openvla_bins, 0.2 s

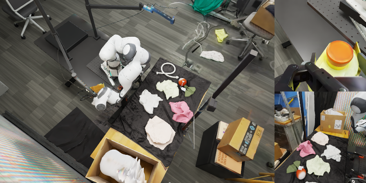R -351 -36 1616, -23 -45 86, 96 -24 13, 75. Camera 1508, 0 -45 -89

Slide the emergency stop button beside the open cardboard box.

128 128 128 128 128 128 163
